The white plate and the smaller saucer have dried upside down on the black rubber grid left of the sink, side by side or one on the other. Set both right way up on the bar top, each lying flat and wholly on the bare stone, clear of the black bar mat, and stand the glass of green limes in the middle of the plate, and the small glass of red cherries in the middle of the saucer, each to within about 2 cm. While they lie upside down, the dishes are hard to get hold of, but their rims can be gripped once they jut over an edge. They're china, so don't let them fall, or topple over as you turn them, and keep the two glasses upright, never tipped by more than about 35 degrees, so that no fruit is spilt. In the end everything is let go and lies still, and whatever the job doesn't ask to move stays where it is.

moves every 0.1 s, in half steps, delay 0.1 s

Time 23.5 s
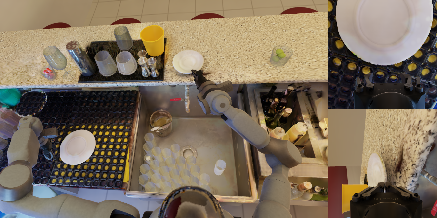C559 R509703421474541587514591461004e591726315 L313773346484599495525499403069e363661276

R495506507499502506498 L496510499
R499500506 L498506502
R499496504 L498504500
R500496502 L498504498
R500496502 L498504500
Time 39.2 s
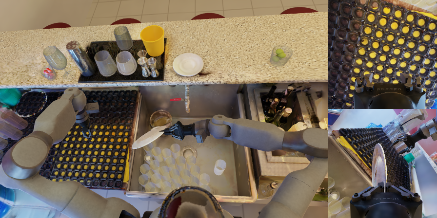C559 R465745358408537515481426565004e611689311 L371750364483598495525500403069e384633288

R496486499
R496486501
R496486501
R496486501
R495486503
R495488503
R498492502
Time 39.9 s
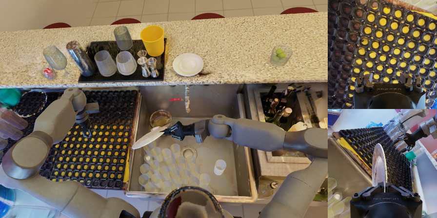C559 R464743358408537515481427565004e611687311 L371750364483598495525500403069e384633288

R498496500
hold
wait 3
R507506495489508494497
R512512487478518487497
R513514478474520482497
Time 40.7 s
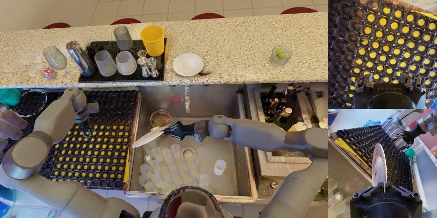C559 R466745357411542519483433572004e611687310 L371750364483598495525500403069e384633288

R508512475474520484497
R507512479473524488497e500502500
R505512478473524488497e500510502
R503510478475524491497
R503510480475526492497
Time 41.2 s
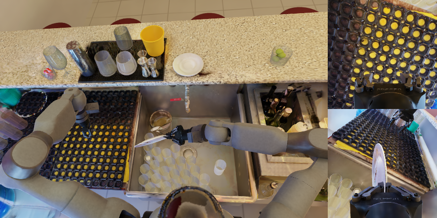C559 R468748353423558526496455589004e611686310 L371750364483598495525500403069e384633288

R501510480475526494497
R499508480476526495497
R500504482476528497497
R500502482476528499497e486486512
R500498484478530501497e486478510
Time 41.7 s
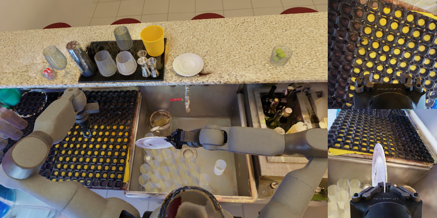C559 R469749350433567531521477595004e609687312 L371750364483598495525500403069e384633288

R505496491480530501497
R505492491479530503497
R503486490479530505497e491484505
R503480490481530507497e494468503
R508474499485530508497 Le507496505
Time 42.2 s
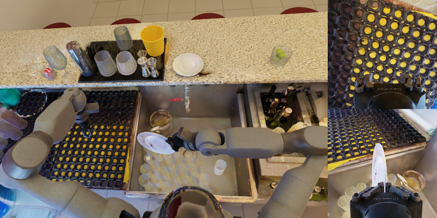C559 R471746348440572536549497587004e607684314 L371750364483598495525500403069e384633288

R512470502484530512497 Le509494505
R512464502484530514497e508466489
R517454508486532516497e512460484 L484480510502488486500
R522448513488532514497 L471458522506478475500
R528442516489530519497 L455446532512470473506
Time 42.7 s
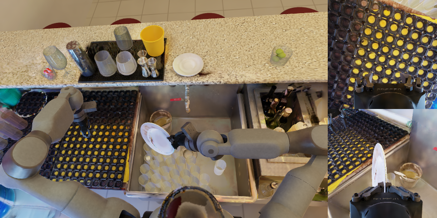C559 R476737349444571543572516568004e610678311 L369747365493600495531497405069e383634287

R528432520493530521497 L455442532513470476506
R535426525493532523497 L455444530515470476509
R535422527494530525497 L457446530517470476507
R536426531497526524497e535520466 L462452527515474480509e487508488
R536434529499522520497e530524470 L467458522515478482506e495504493
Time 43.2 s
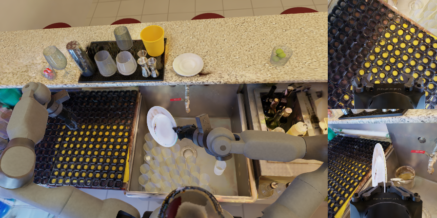C559 R484719356444563554582535544004e617677303 L360734372515599508554498416080e376640282

R531442526497518520497 L469464518512482486500
R532444529500516518497 L471466518512482486506
R538444533502518518497 L473466521514480486505
R539442536501518520497e522524475 L475464521514480486500
R539444536502518518497e519530476 L475464521514480486506
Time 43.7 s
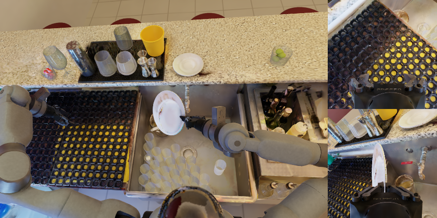C559 R494705362444555562582549530004e624680296 L354726376526594521567499426087e373643279

R543450538502518518497 L475466521516480486506
R543450540501516520497 L475464521516482488500e492502483
R545454542501516520497 L475466523516482488506e494500483
R548456545502518518497e513528478 L471468520516480490505
R549460543502518518497e510532483 L475468521517480490500
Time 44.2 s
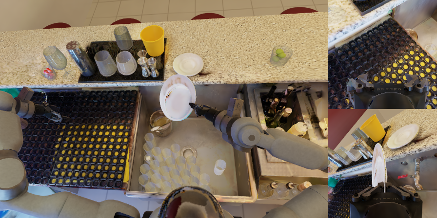C559 R505694372447547571577561518004e628685289 L348718381531587538579499438096e369646275

R550466545501516520497 L477472521517480490506
R556470548501516520497 L479472523518482488505
R556472548500518518497 L479474521518482488500
R556478548500516518497e506532485 L477474523517482490500
R556482550501516520497e506540485 L480472526517482490500e493506475
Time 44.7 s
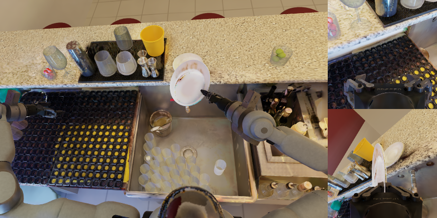C559 R518687382451539578569572507004e631690283 L342712387531577557588500452101e365651267

R558490550499516520497 L482474526517482492500e495504475
R558492548499516520497 L479478523517482494500
R560496551499516520497 L482476526519482493500
R560502551497514520497e502536488 L482480526517482492500
R558506548497514520497e499542490 L484480530519482493500
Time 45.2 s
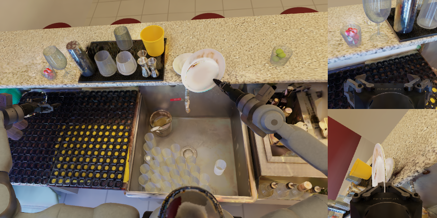C559 R533687394457533584555583496004e633696279 L336706394524564573595500468101e362655261

R558512548497514522497 L483478532519482495500e495508479
R554512548497512520497 L486482530517482494500e498502484
R558518548497514520497 L484482530519482497500
R558520546497514522497e495542491 L483480534521482497500
R557524544495512522497e493548495 L487488535519484497500
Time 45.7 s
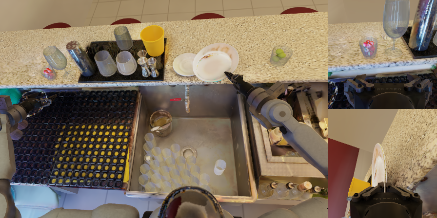C559 R547691405461530587539591486004e633704277 L330701402513549586599500485101e360659256

R555528544495510522497 L487486539518484498500
R553528544497510522497 L484484540520482499500e496516499
R549528541497510520497e488544498 L489486537518484498500e496516501
R535518527498506512497e485546504 L493494521510490499500
R523514521498504512497 L495494520508492499500
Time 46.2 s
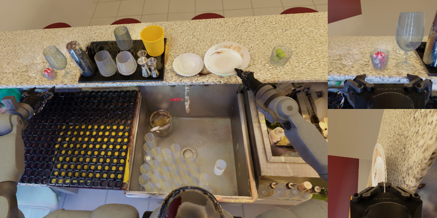C559 R559699414464528589522595479004e631713276 L327699411501537593600501499101e359665256

R521510521500504512497 L491488523510490499500
R523512521501504510497 L495490522510492499500
R520510517499504508497e481542507 L496494518508494499500
R514506514501504508497e476550511 L496492514508494499500
R509502511501502508497 L496494512506496499500
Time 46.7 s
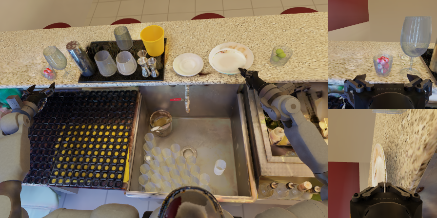C559 R564702418465527590514596476004e628720276 L325697416494529595600501506101e358669257

R509502509 L499496510504496499500
R509500509501500504497e483530506 L495494507
R507500509e477540509 L497496508504496501500
R505502509501502506497 L495496507
R507500507 L497498508504498501500
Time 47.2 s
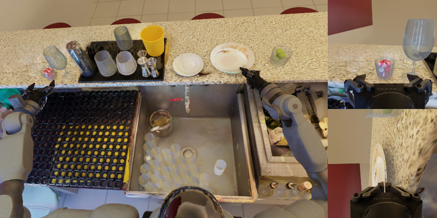C559 R566704420465527589510596475004e624727278 L324697418492527596600500509101e357672258

R505498505 L497496504
R501496504e483524506 L496498501
R497494504e483524506
R497494504
R500496502
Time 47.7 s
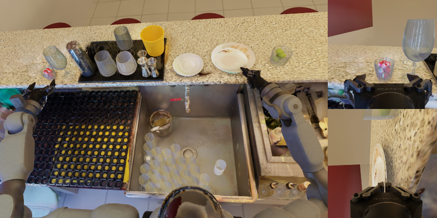C559 R567704420465527590509596474004e622730279 L324696419491525596600501509101e357673258

R500496502
hold
hold
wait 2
R500508500
R500516500
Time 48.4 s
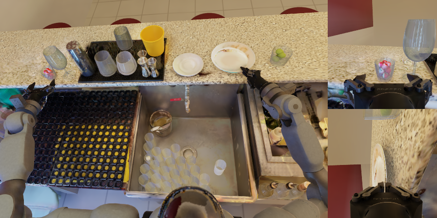C559 R567704420465526590509597475004e622731279 L324696419491525596600500509101e357673258

R500520500e484528496
R500518500e480532499
R498514500
R500512498
R500510498
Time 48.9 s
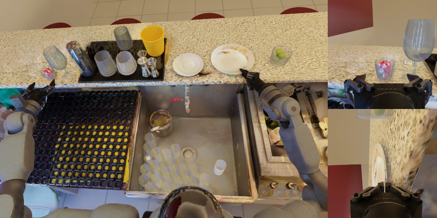C559 R567707421465526590509597476004e619735278 L324696419491525596600500509101e357673258

R498510498e486520502
R498508500498500500514e486518502
R498508500498500502514
R498508498498500500511
R498514498
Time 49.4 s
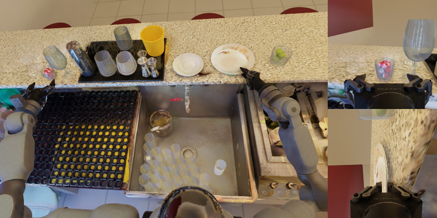C559 R567706421465524590509597478014e618737278 L324696419491525596600500509101e357673258

R498516500
R498514500
R498512498
R501512492
R504510486
R509506475
R515500468e499516476
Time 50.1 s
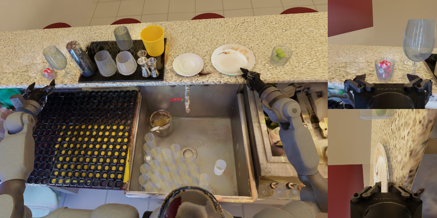C559 R567706418464525590509597477015e619737276 L324696419491525596600500509101e357673258

R520492454e500518468
R522482444
R530474458506500485512
R538464477514498470511e517486478
R540462485517496466519e516486484
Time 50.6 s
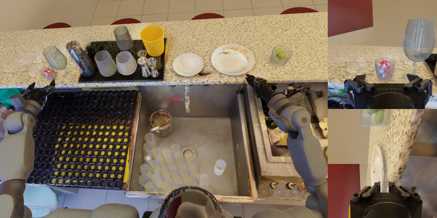C559 R573704408467527590520596479024e622736268 L324696419491525596600500509101e357673258

R540466485515498468513
R542468488515498466519
R538468489515496464513
R540472491513496463519
R539472493513498465514
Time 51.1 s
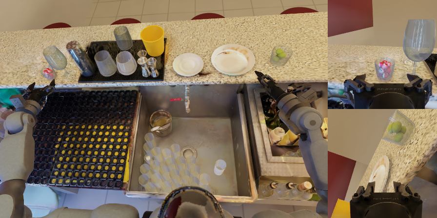C559 R582700405472527592551586490050e628730263 L324696419491525596600500509101e357673258

R541474496513498465520
R539476497513496465514
R540480500511496465519
R540482501511498465513e526446473
R540482505511498465519e528440476
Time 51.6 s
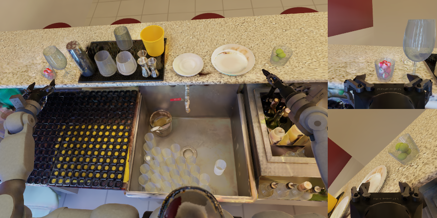C559 R592697404478527594575566499077e632722258 L324696419491525596600500509101e357673258

R541484508509496463514
R539486511509496463519
R541484514509496465513e513458494
R538484517507496465508e512456498
R544486520507498463500
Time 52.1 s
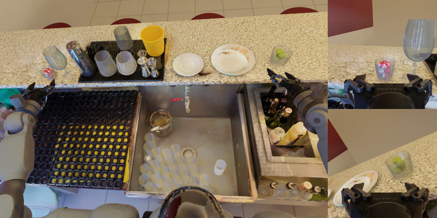C559 R602696407485527595593536505100e636712255 L324696419491525596600500509101e357673258

R535486523507496467500
R531488522506496473500
R524486519505496480500e505476507
R516490516504498484500e505472505
R516490514504498484500
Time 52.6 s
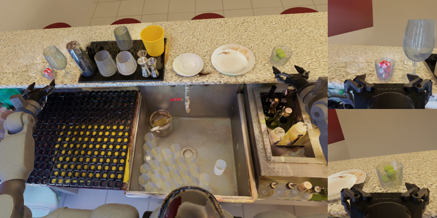C559 R610695413489527596599512508101e637707257 L324696419491525596600500509101e357673258

R511488512504498488500
R509488509503498492500
R503488508503498494500e504482503
R505490509501498494500e504478503
R507490507501498492500
